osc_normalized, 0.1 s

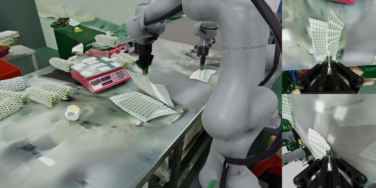R 425 -654 18, -25 61 -75, 29 -69 -66, 9. L 532 -21 210, -2 -1 -100, -6 -100 2, 9. Camera -46 837 719, 49 -69 -53, -82 -58 0

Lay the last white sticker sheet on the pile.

[-0.001, 0.006, 0.029, 0.005, 0.005, 0.009, 0.99, 0.005, 0.112, -0.084, 0.000, 0.000, 0.000, 0.99]
